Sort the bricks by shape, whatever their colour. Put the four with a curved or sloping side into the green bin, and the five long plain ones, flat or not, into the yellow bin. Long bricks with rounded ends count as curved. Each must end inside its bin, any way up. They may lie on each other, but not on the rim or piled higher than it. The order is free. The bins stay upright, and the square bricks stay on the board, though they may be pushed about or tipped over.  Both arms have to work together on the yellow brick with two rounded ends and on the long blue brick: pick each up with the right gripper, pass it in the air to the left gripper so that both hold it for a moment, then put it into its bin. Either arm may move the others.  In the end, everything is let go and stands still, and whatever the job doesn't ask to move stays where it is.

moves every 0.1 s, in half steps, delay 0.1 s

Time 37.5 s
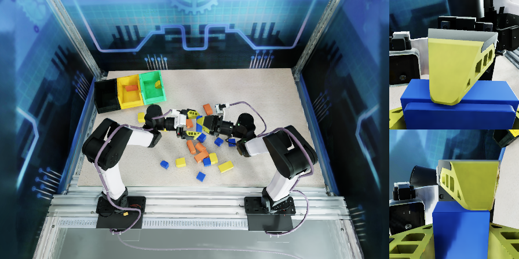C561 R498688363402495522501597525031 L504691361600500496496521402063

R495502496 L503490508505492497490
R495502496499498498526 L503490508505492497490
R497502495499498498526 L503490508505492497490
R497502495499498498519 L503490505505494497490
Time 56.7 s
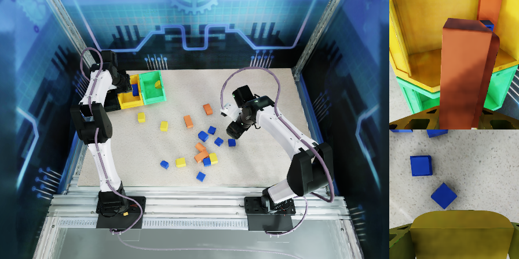C561 R538703364481594528568492573064 L416709427514589543478460589020

R396462492514532623490 L493602548501504502490
R391456505507520630490 L492566539
R386450509504508632490 L494538530507502503490
R382438506500490630490 L496510522508502502514
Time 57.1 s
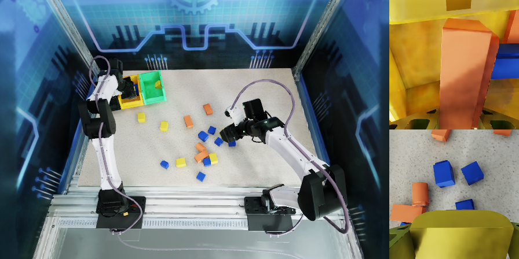C561 R526703361440571537573529562064 L415724431514591539478464591020

R384424503499476625490 L496498519507504503513
R387414500498458616490 L497498517507504503510
R395418493496446603490 L497500514506504501500
R402422483498440583490 L502470492
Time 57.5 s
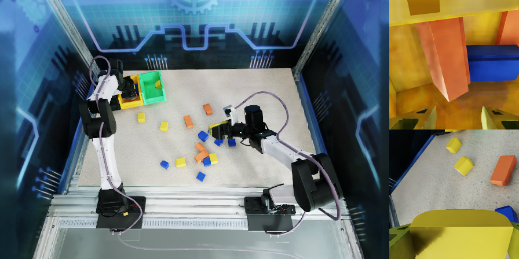C561 R511698364409531528542565564064 L415723432514590541478462590032

R408422470502436568490 L503434476
R426430465505448547490 L510396460
R448430469511464531490 L513356448
R473442474512480518490 L537346422505508504500
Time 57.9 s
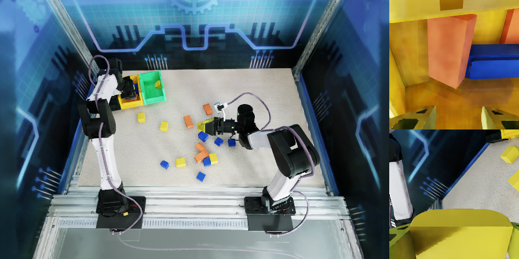C561 R500692363400506506509573567064 L416718429515591539478465591032

R485466481508488512490 L562360401505512504500
R489486483502492506490 L582396400524540508500
R490492485501492504490 L596432410539566512500
R491496487498494504490 L590458433553588515506
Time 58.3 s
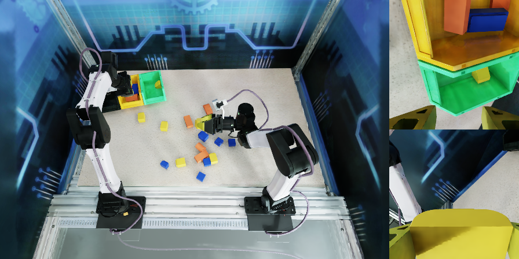C561 R499688362400502504504571571064 L424701413518589543489459590032

R491498487497494502490 L578456462569596517506
R489500488497494502490 L575452472580600519506
R489502488497494499490 L578448470586602522500
R491502489498494501490 L580442469592602523500
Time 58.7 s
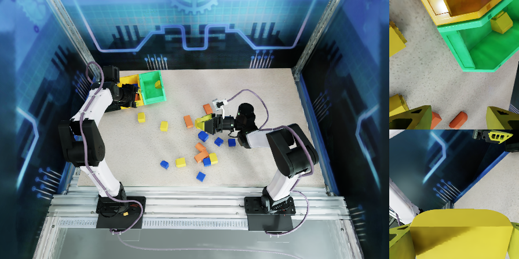C561 R499688362400501503503571571064 L432701403535579551527439575041

R492504488498494501490 L584440468596602525500
R491504489497494499490 L585442465599600526505
R491502489 L584444461603598525505
R491504489 L584446456606596526505
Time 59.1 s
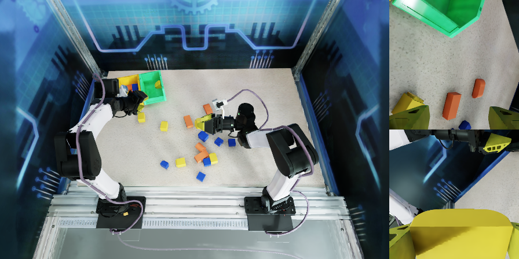C561 R499688362400501503503571571064 L442699396553563557558424530045

R491504489 L584446454610594525500
R491504489 L585442451615590525500
R491504489 L584442446618588522500
R491504489 L582442443623584522506
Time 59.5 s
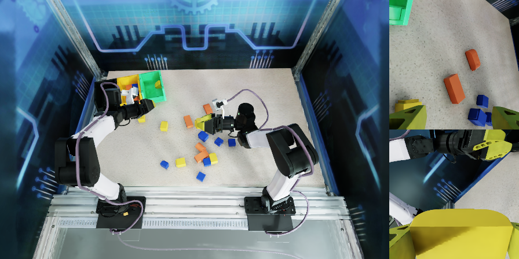C561 R499688362400501503503571571064 L451699389571546553566429474047

R491504489 L581442441626582520506
R493504490 L581448437626578517505
R497504495 L578452434627576514500
R499504498 L577456432628572511500
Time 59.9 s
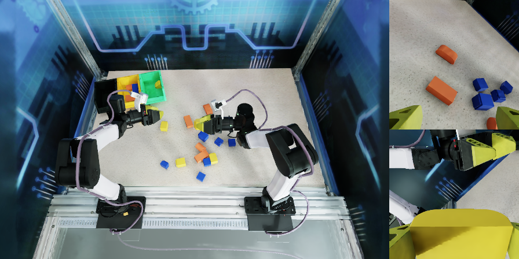C561 R498688361400501501501571571064 L461696382586528543551460424055

R500504500 L575462429628570509500
R500504500 L574470427629566506505
R500504500 L573474425629562503505
R500504500 L578472422631560499506
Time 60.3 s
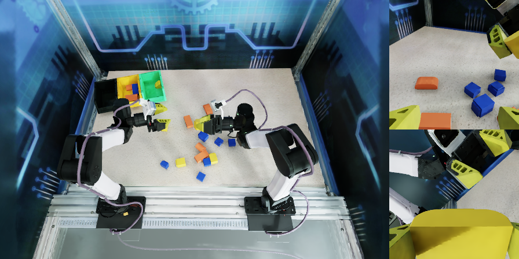C561 R498687361400501501501571571064 L471693374596512525524510403059

R500504500 L582472417634556495500
R500504500 L584476420611546494500
R500504500 L584480425587534493500
R500504500 L564486445558520493500
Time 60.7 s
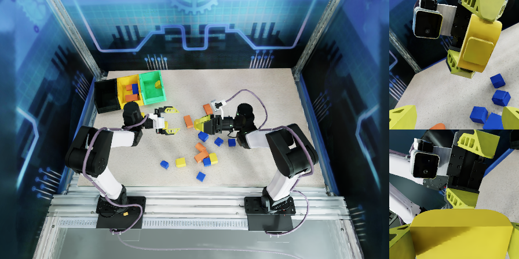C561 R498687361400501501501571571064 L485689365600503504502557418062

R500504500 L546492465536508496500
R498504501 L522500486519500497500
L512502492513496498500
L508502494509496499500
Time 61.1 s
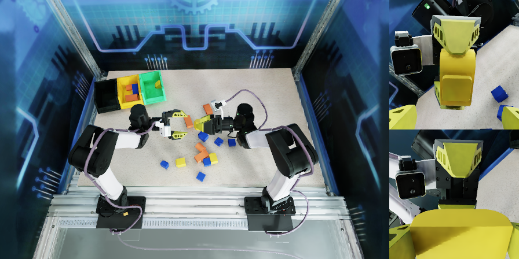C561 R498688361400501501501571570064 L489688361600501498498567426062

L507504496506496498500
L507504496506496498500
L507504496506496498500
L507504496504496499500
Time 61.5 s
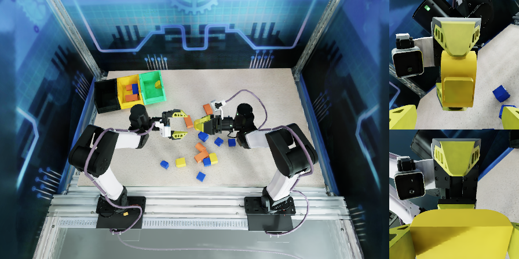C561 R498688361400501500501571570064 L490688361600501498498568427062

L508504494
L508504494
L508504494
L507504496
L507504496
L504504495
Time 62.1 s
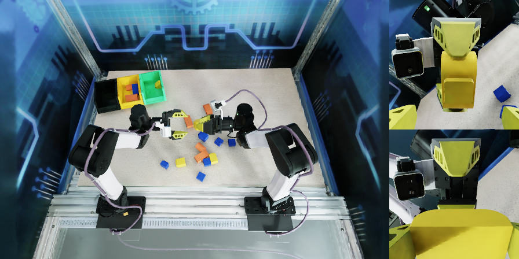C561 R498688361400501500501571570064 L490688361600501498498568427062

L504504495
L504504495
L504504495
L504504495
L503504493
L503504493
L501504494
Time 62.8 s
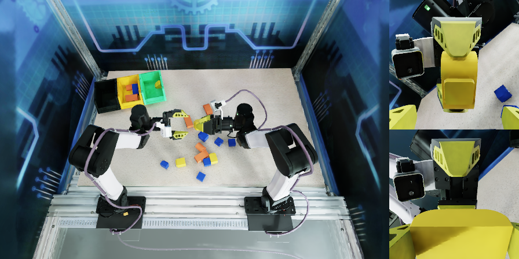C561 R498688361400501500501571570064 L490688361600501499498568427062

L501502494
L501502494
L501502494
L501502494
L501502494
L501500494
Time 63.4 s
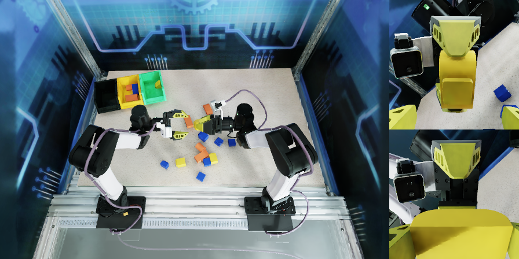C561 R498688361400501500501571570064 L490689360600501499499568427062

hold
hold
L500496500
hold
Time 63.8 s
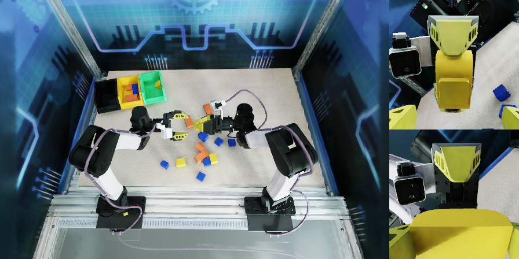C561 R498688361400501500501571570064 L491689360600501500499569427062

L507496507
L514496514497498499500
L534494523494500499500
L550492532494500499500
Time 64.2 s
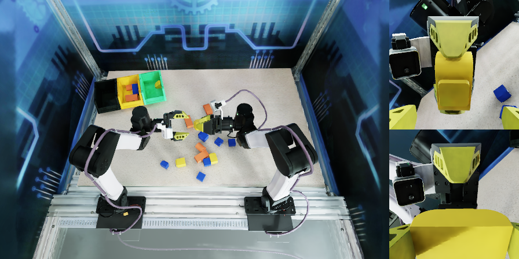C561 R498688361400501500501571570063 L492689360600501499499568427062

L553490530
L548492521
L533496514493498500500
L526498514493498500500
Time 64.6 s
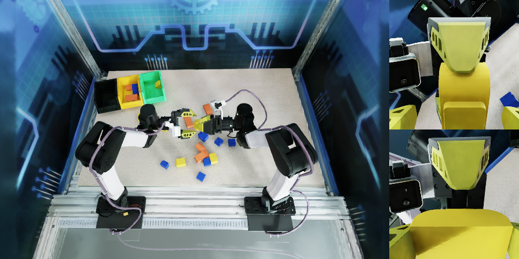C561 R498688361400501500501571570063 L500688361600500498499569428062

L515500516491498501460
L510498515494500502460
L507498514494500502470
R501502497 L507494514496498501483
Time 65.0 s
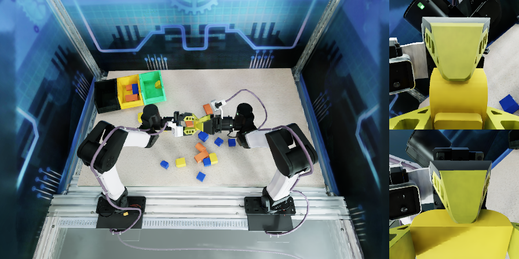C561 R498688361400501501502571570063 L501689361600500498498568427031

R501502497 L507494514496500501484
L507494514496500501484
R501502497 L507494514
R501502497 L507494514
L507494514
R499502496 L507494514
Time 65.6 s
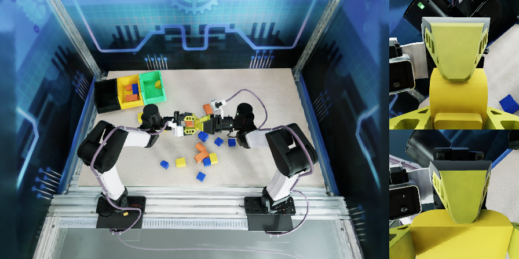C561 R498688362400501502502571570063 L501689362600501497498568427031

R498502494 L505496511
R496502491 L503496508
R496502491500496500526 L503496508
R496502491500496500526 L503496508
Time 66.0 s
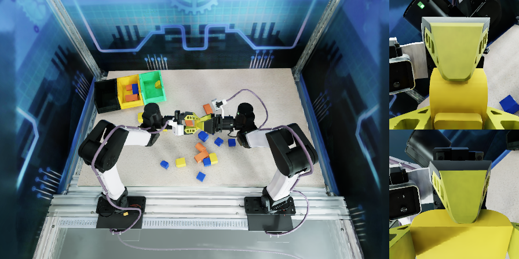C561 R498688362400501502502572570069 L502688362600501497497568427031

R499502491501498502519 L502496506
R502502496 L498504501
R518502498 L478502493498500501490
R532502498 L457498485500500500490
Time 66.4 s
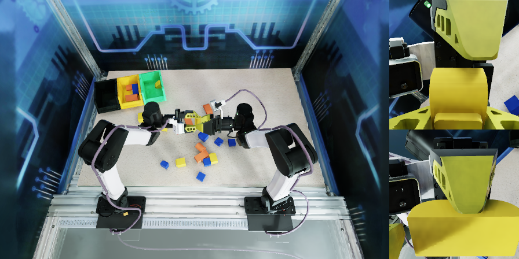C561 R498688361400501501501572569088 L502687364600500498498568427031

R570504497502504499500 L423496493503498501490
R603506496503508498500 L394492499506498498490
R624504495507532486500 L381490541502478506490
R625502489513550472500 L383496570494462516490
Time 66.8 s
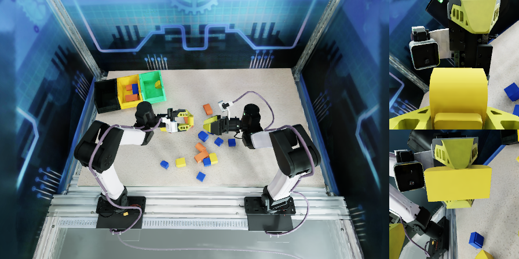C561 R510691362400504508508575566088 L490688369600501507504567426031

R617510485515562454500 L395510591486444529490
R614534499508570440500 L403522607478430539490
R618566504494572422500 L406546622471422550490
R625586504484570410500 L401570626463420560490
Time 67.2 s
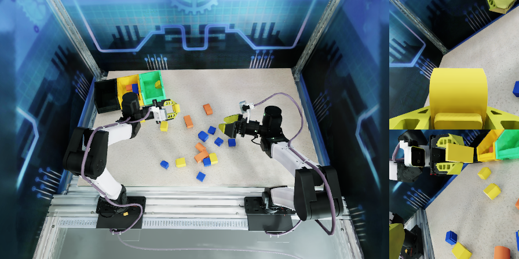C561 R526686361410521538543561566088 L476688386592517536518563424031

R631580502480558398500 L397584626460422570490
R637566500478548390500 L393594621457424576490
R641562493471534385500 L387602618453430584490
R648560484464522380500 L384604611449434589490
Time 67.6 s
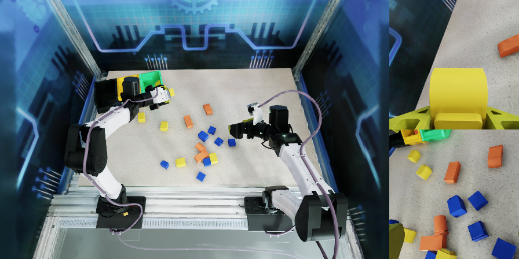C561 R542693363441560554581537546088 L463695410561550561529558424031

R649562478452508381500 L383590602449444589490
R650560470441496383500 L382582590448452588490
R641548466449490404500 L401574561456468568490
R629536463456488426500 L417568534463480549490
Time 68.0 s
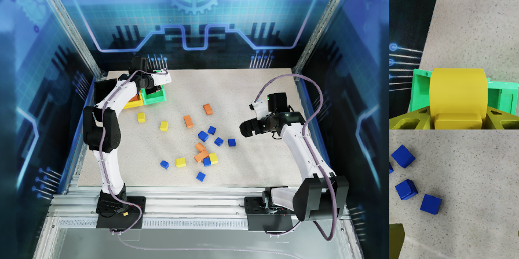C561 R560701364483591537591501541088 L449702433519577561529555422031

R598520464472490451500 L438558500469492530490
R574508475483494468500 L456538495479498519490
R546500482492494481500 L468524492488500511490
R531496489496498486500 L475516495492500506490
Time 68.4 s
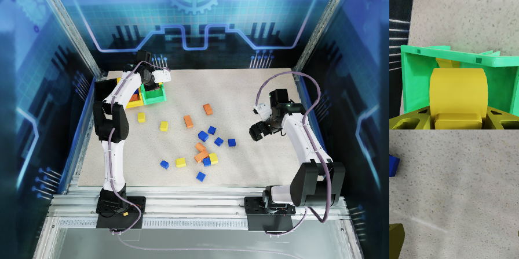C561 R570704361497597526589491545088 L445707433508585553525550417031

R524494493496500491500 L477514498495500503490
R520494494497500492500 L478512500
R519494497498502494500 L479512502
R520494494498502494500 L481512501
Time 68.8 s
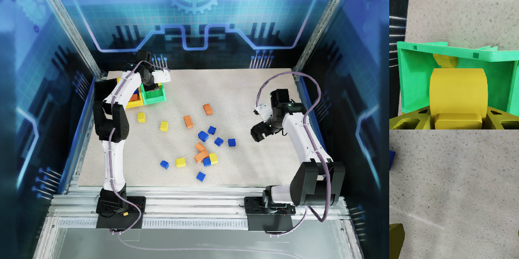C561 R571704361498597525588490546088 L444708433507585552525549416031

R518494495500502493500 L481512501
R518494495500502493500 L481512501
R518494495498502494500 L481512501
R518494495498502494500 L481512501
R518494495498502494500 L484512501
R518494495500502493500 L492512498
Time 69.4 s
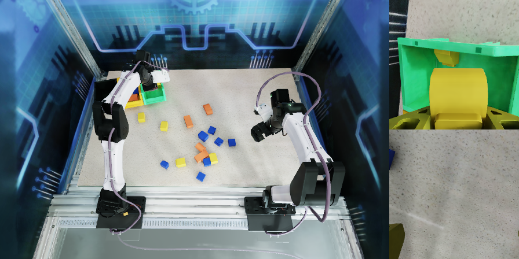C561 R571704360498597525588490547088 L442708433506585552525549417031

R518494495500502493500 L501512497
R517496496498502494500 L505510497
R514496496 L505510497
R514496496 L503510498
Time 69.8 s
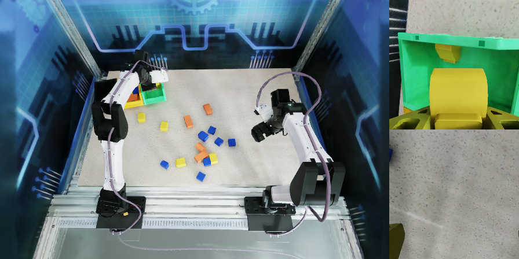C561 R572704360499597525588489547088 L441708433506585552524549416031

R512496497 L505510497
R513496498 L505510497
R513496498 L505510497
R513496498 L505510497
R512496497 L505510497
R512496497 L503510498
R511496498 L503510498
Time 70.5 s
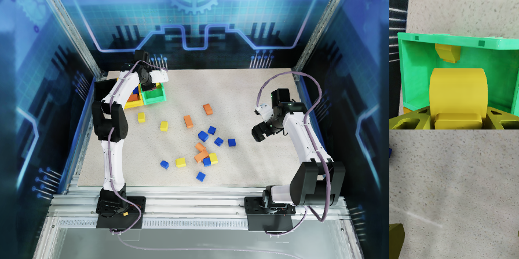C561 R572704360499597524588489546088 L441708433506585552524549416031

R509498499 L503508498
R508498497 L503506498
R508498497 L503506498
R508498497 L503504498
R508498497 L502518513502502499490
R508498497 L499532527503504498490
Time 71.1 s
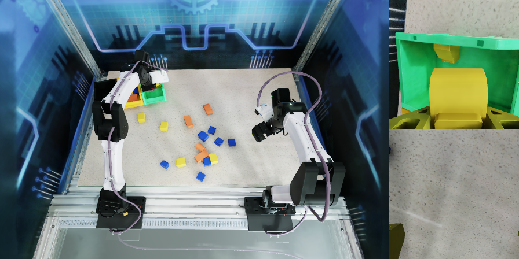C561 R572704360500597524588489546088 L441709433506586551524549416031

R506498498 L494566552505504497490
R504498499 L489586574508504494490
L488580580512504492490
L492564575513502491490
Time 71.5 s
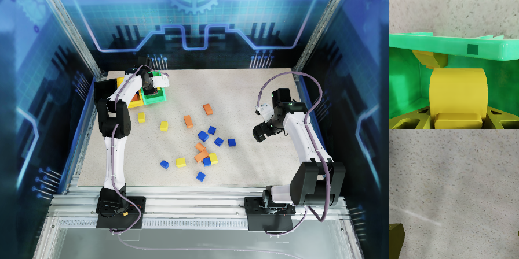C561 R573704360501597524588488546088 L439727439505588547523545414031

L501524559514504493490
L507494550516504492490
L509476539516504492514
L506478527513502494511
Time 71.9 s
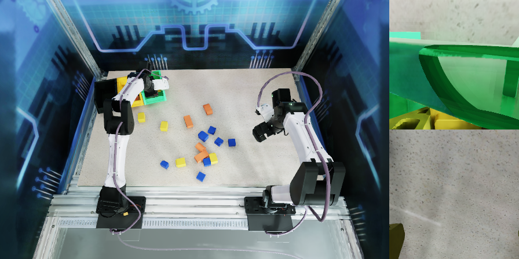C561 R573704360501597524588488546088 L438733444506587548523546414032

L505480523510502493508
L504480521510502493500
L509450506510502493500
L512422489508502494500
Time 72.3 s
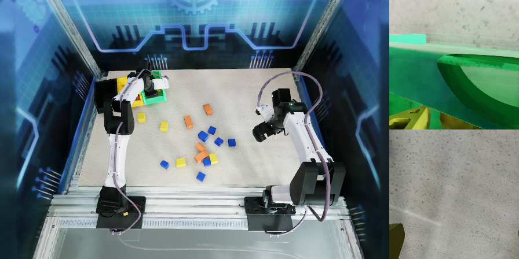C561 R573704360501597524588488546088 L438733444506587549523546414041

L517392467506500494500
L521360445502500496500
L532332436506500494500
L537324430507498496500
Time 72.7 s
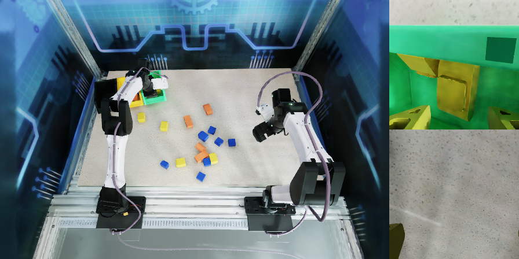C561 R573704360501597524588488546088 L438723439506588547523545414041

L577364413499496484508
L610404398491492475508
L634454392478486467516
L644478395473480460511
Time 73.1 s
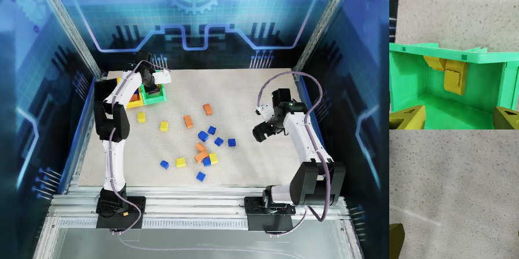C561 R573704360501597524588488546088 L451709427510588545527541413054

L646494401470474458516
L642500403465470458511
L645498411463468459517
L648504416462466461511
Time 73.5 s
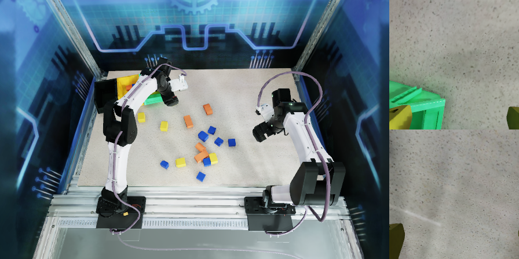C561 R573704360501597524588488546088 L472713414520593532541522412075

L646518423463470467516
L641536430465472473511
L609548444473478482506
L584546461484484487500
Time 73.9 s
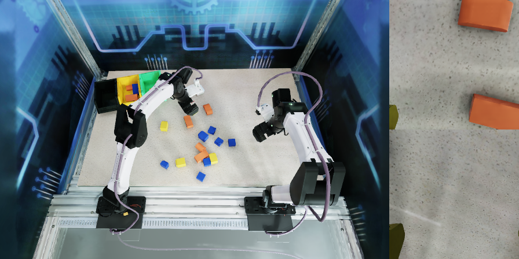C561 R573704360501597524588488546088 L493720404526594521553505415091

L553528482492488488500
L536518496498492489500
L524512501499494491500
L518512498497496492500
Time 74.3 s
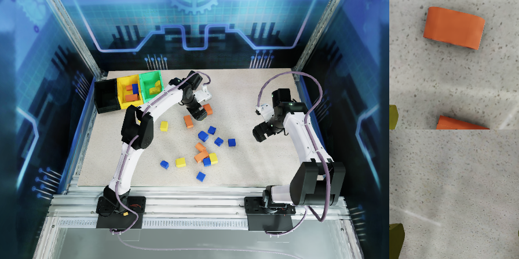C561 R573704360501597524588488546088 L499723402527594520556502417091

L515508497498498494500
L514506496498498494500
L514506496498498494500
L512506497498498494500
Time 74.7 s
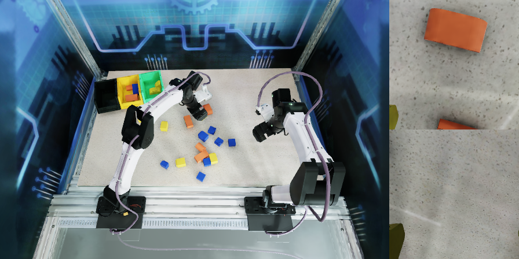C561 R573704360501597524588488546088 L499723402527594520556502417091

L512504497498498494500
L514504496498500494500
L513504494498500494500
L513504494498500494500
L513502494498500494500
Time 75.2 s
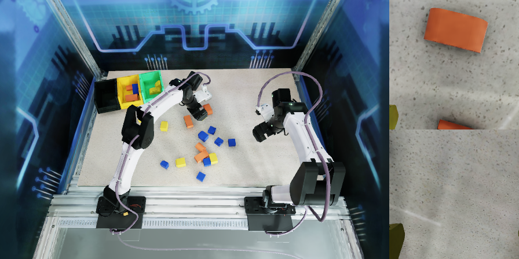C561 R573704360501597524588488546088 L499724402527594520557501418091

L514500496498500494500
L514498496498500494500
L514498496498500494500
L515498497498500494500
L514498496498500494500
L515498497498500494500
L515498497498500494500
L514498496498500494500
L515498497498500494500
L515496497498500494500
L515496497498500494500
L515496497498500494500
L515496497500500493500
L515494497500500493500
L530482516507518481500
L545472535512536468500
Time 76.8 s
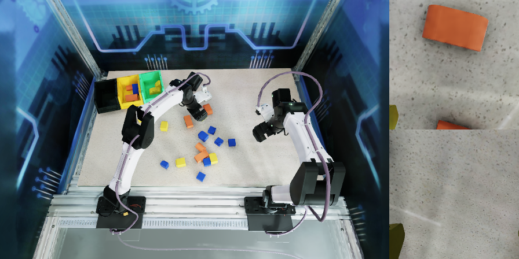C561 R573704360501597524588488546088 L499725401528594520556501417091

L560480558522550457500
L563490581529556450500
L559522571523538463500
L559546552513522477500
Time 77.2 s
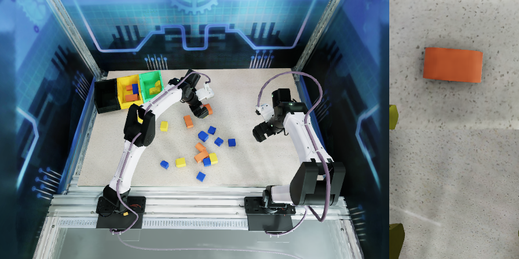C561 R573704360501597524588488546088 L505727410547586519538499408091

L558542526507512486500
L550526517507508488500
L546502508507508488500
L543486507508508487500
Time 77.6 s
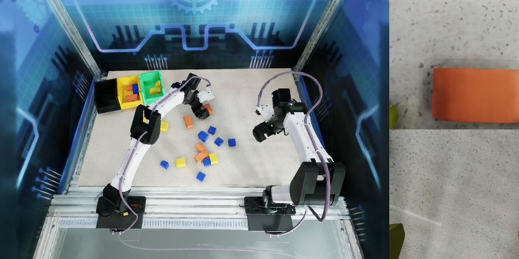C561 R573704360501597524588488546088 L508737414549586518537498407091

L537484505507506488460
L530488502505506489460
L527486501503506491473
L527484501503506491486
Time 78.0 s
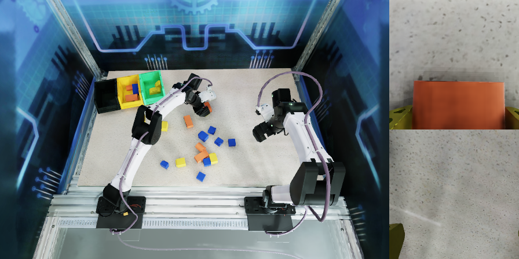C561 R573704360501597524588488546088 L510737415550585519536499407060

L526484500503506491487
L525486498503506491487
L513454491503506491490
L503422483506506491490
L477392465501504494490
